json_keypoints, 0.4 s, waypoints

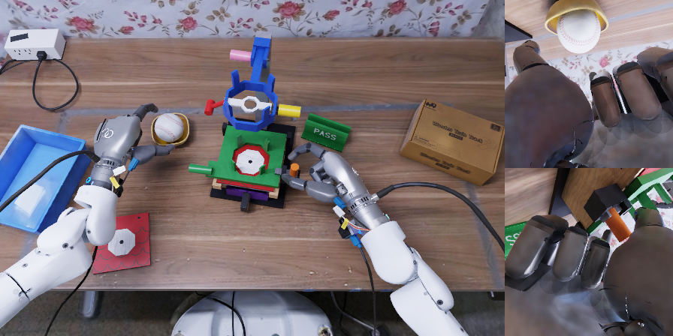R 526 -92 124, 29 85 -44, -93 36 7, 38, tips -49 -136 236, -47 -185 236, -19 -143 134, -1 -140 129, 18 -149 122. L 646 201 96, 48 -37 -79, 85 41 33, 82, tips -71 119 228, -72 215 227, -29 149 127, -8 150 123, 8 157 114. Camera 149 -4 863, 46 -1 -89, -4 -100 -1
{"right": {"points": [490.8, -194.0, 176.5, 553.0, -102.4, 122.0, 499.2, -81.8, 125.9], "thumb": [-49.4, -136.5, 235.7], "index": [-46.7, -184.9, 236.0], "middle": [-18.9, -142.6, 133.7], "ring": [-1.1, -140.2, 128.6], "little": [18.4, -148.8, 122.4]}, "left": {"points": [588.5, 245.7, 191.4, 689.8, 221.6, 113.1, 603.1, 180.3, 79.6], "thumb": [-70.9, 118.8, 227.8], "index": [-72.0, 215.2, 227.1], "middle": [-29.0, 149.2, 126.9], "ring": [-8.3, 150.1, 122.8], "little": [8.4, 157.3, 113.6]}}

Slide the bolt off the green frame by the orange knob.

{"right": {"points": [490.9, -193.7, 176.2, 554.1, -102.5, 121.5, 497.9, -81.0, 125.7], "thumb": [-49.3, -136.6, 235.7], "index": [-46.5, -184.5, 235.9]}, "left": {"points": [499.0, 181.3, 179.8, 618.6, 162.2, 130.6, 542.9, 149.8, 60.7], "index": [-71.7, 214.4, 227.3]}}
